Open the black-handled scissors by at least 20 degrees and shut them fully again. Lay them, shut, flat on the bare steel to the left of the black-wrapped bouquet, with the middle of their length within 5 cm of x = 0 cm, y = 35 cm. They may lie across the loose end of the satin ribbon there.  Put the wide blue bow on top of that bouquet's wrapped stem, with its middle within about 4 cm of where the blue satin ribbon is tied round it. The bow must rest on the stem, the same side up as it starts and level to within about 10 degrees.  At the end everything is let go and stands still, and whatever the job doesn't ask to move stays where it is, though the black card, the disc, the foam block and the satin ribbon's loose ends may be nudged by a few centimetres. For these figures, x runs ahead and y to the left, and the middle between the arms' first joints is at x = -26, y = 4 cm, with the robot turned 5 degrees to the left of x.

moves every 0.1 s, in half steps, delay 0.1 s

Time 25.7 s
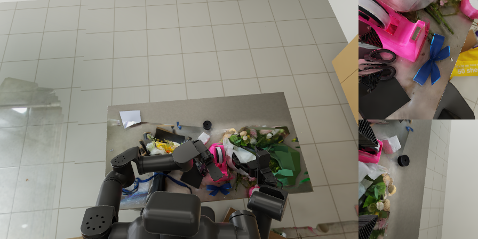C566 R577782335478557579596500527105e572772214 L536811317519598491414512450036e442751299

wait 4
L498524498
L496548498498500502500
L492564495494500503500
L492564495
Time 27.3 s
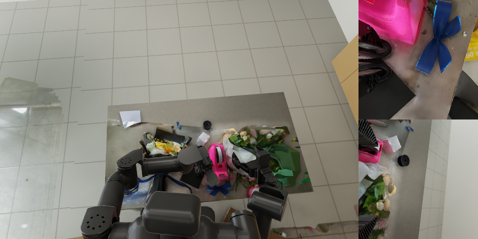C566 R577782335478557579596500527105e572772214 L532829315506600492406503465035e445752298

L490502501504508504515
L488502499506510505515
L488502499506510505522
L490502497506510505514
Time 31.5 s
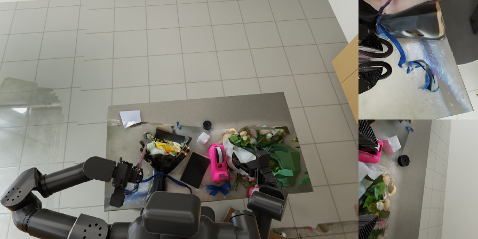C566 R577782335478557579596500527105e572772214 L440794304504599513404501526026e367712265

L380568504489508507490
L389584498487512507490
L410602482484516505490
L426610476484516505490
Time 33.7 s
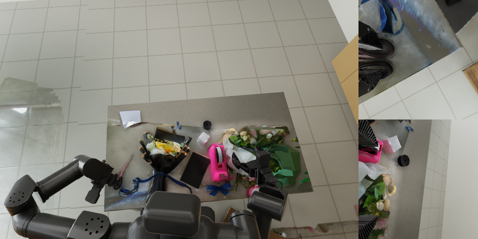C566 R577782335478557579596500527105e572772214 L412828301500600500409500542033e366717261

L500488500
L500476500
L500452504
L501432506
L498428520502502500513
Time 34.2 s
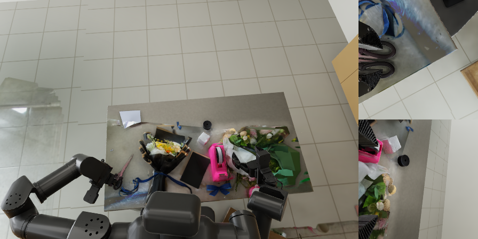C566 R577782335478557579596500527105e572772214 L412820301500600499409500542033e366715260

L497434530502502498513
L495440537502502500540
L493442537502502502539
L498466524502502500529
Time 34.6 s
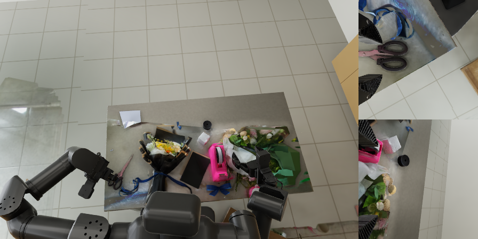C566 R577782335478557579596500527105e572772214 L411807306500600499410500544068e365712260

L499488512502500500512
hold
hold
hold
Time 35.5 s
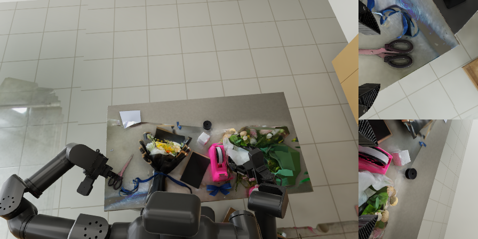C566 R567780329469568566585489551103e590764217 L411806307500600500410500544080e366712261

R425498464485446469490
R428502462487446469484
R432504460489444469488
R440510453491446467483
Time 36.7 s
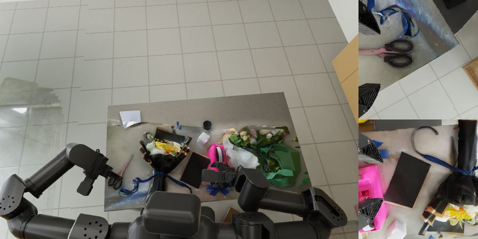C566 R538789303474594523505477597054e622722255 L411806307500600500410500544080e366712261

R491604424475484492492e494498525
R501612438476492498495
R508598459480500502500
R513552485490502501500
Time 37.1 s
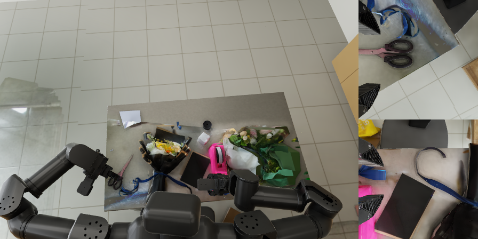C566 R537807293474596510498489599047e622720259 L411806307500600500410500544080e366712261

R507520489
R502504498
hold
hold
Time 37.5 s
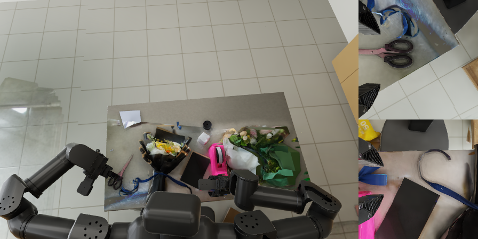C566 R538810292474596508498491600047e622721257 L411806307500600500410500544080e366712261

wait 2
R502524502
R506548503
R508560499498500500493
R508560497498500498493
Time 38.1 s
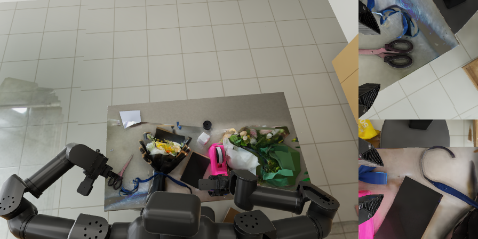C566 R539817294473596509498491600045e622723257 L411806307500600500410500544080e366712261

R506552497498500498494
R502542496
R500532498
R498528498
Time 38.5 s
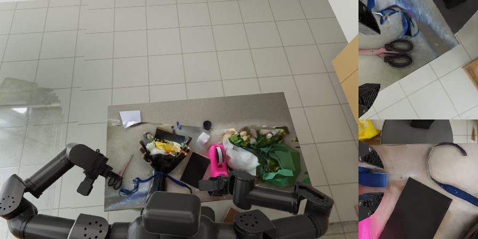C566 R540826293474596508498491600039e621726257 L411806307500600500410500544080e366712261

R498516500500500500461
R500506500500500500461
R498500500500500502471
R500500500500500500485
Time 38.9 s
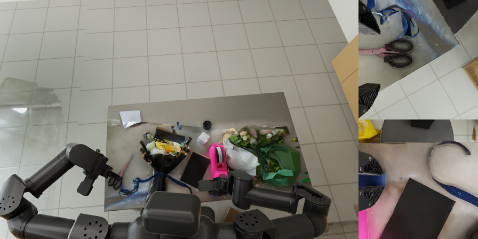C566 R540828293474596508498491600016e620727258 L411806307500600500410500544080e366712261

R502500500500500500485
R500500500500500500485
R496474496
R495450492
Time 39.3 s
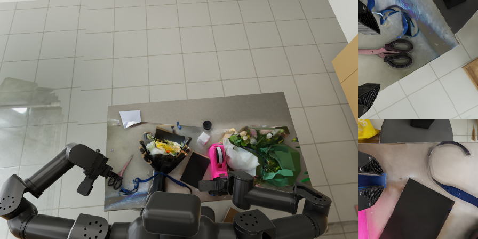C566 R540827292474596507498493600016e620726258 L411806307500600500410500544080e366712261

R494458501
R497484506
R500498504
hold
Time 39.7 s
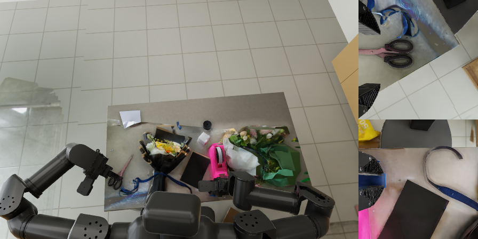C566 R539822292474596507498492600016e620726259 L411806307500600500410500544080e366712261

hold
R482468498
R465438493
R422424503
R397428513504498504490
R403454518505496506490
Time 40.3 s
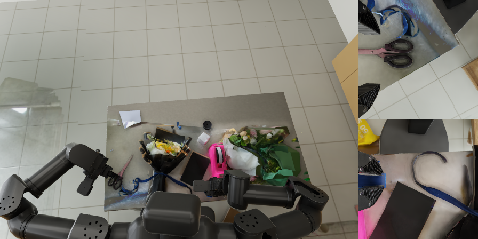C566 R525809291474596506498493600016e613732269 L411806307500600500410500544080e366712261

R419466515505498506490
R411466520e405478635
R376456531e367472656
R347452535502498500490e337466661
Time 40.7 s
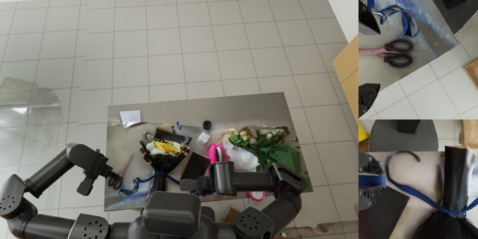C566 R514807292472596507498492600015e598736285 L411806307500600500410500544080e366712261

R325450539e319452652
R321456544e317440630
R341474546e337444587
R369492540504500500490
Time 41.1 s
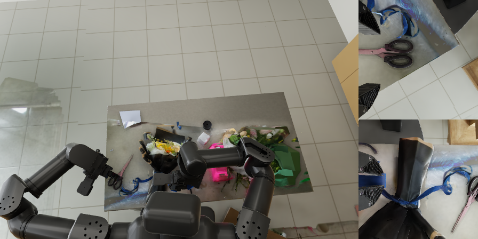C566 R482799298472596507496492600015e570730306 L411806307500600500410500544080e366712261

R386514532
R392528531e401480515
R428546522e434480508
R460554528502498498490
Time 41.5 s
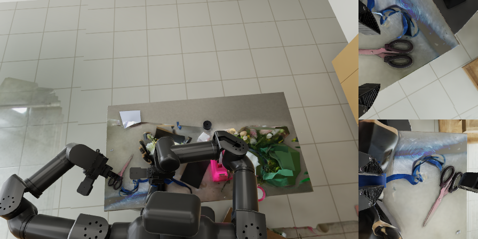C566 R461803304470595507497491600015e551727310 L411806307500600500410500544080e366712261

R489538513
R498514500
R500504498
hold
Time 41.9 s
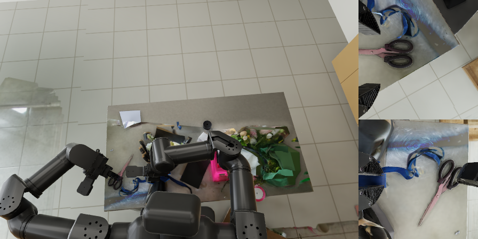C566 R459808306472596507496492600015e548726310 L411806307500600500410500544080e366712261

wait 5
R502506502
R504514504
R504516502
R504514500e502488504
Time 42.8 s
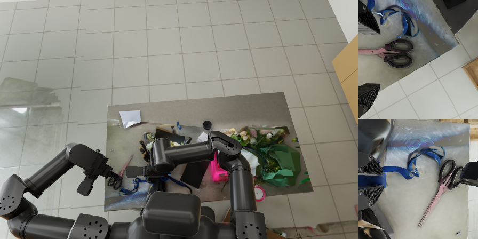C566 R459810306471596507496491600015e548726310 L411806307500600500410500544080e366712261

R502508500500500500516e502484504
R505502506502500500516
R502498502502500500513
R502498502500500500505
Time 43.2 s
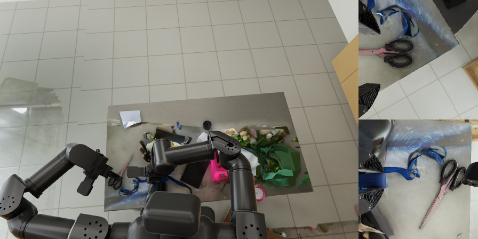C566 R459811306471595507496491600029e548725311 L411806307500600500410500544080e366712261

hold
hold
hold
hold
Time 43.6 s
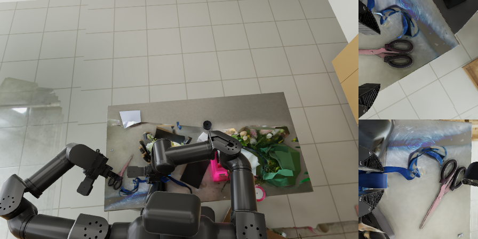C566 R460811306471596507496492600029e549724311 L411806307500600500410500544080e366712261

R506478495
R513456489
R513430485502500500522
R514418481502500502522
R511420483502500502531e513436513
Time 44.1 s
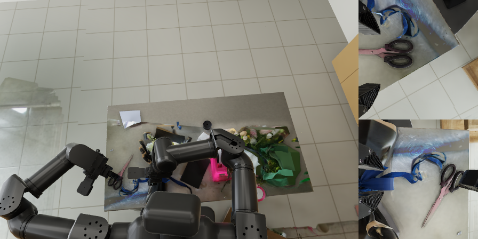C566 R463800302472596507496492600045e550720312 L411806307500600500410500544080e366712261

R513430487502500502521e513428511
R508462499502498500513
R504490504502498500505
hold
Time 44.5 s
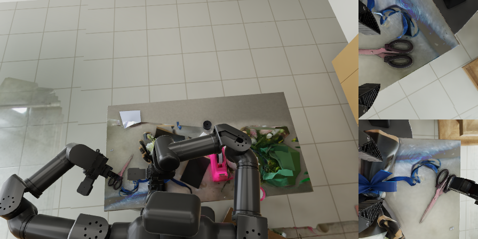C566 R465791300471596507495491600066e552711314 L411806307500600500410500544080e366712261

hold
hold
hold
hold
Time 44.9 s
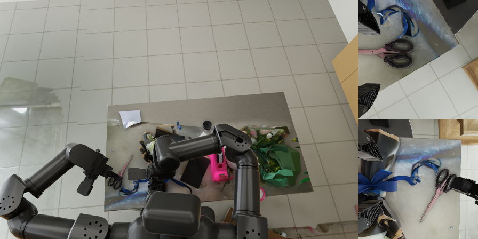C566 R465791300471595507495491599066e552711314 L411806307500600500410500544080e366712261

hold
hold
hold
hold
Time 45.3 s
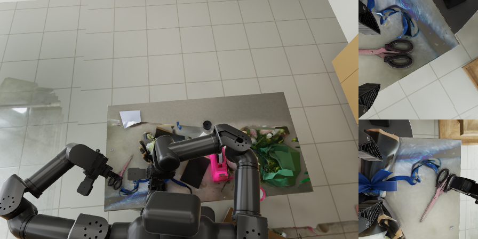C566 R465791300471595507495491599066e552711314 L411806307500600500410500544080e366712261

hold
hold
hold
hold
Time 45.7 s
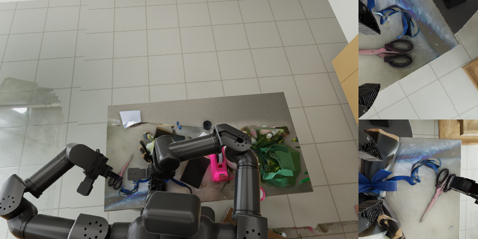C566 R465791300471595507495491599066e552711314 L411806307500600500410500544080e366712261

done
